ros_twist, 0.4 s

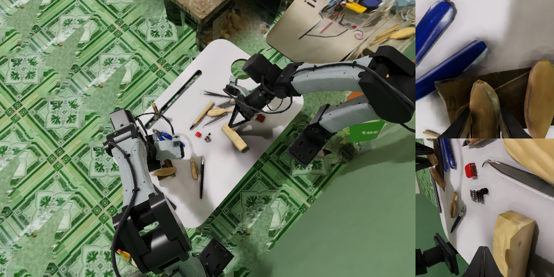R 221 -115 54, 16 81 -57, -9 -56 -82, 0. L 323 112 24, -11 -16 -98, -80 60 -1, 23. Camera 104 130 878, 17 -19 -97, -75 -67 0

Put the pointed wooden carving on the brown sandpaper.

right_twist: {linear: {x: 0.000, y: 0.000, z: 0.000}, angular: {x: 0.00, y: 0.00, z: 0.00}}
right_gripper: {position: 0.000}
left_twist: {linear: {x: -0.004, y: 0.002, z: -0.016}, angular: {x: 0.02, y: 0.04, z: -0.01}}
left_gripper: {position: 0.020}
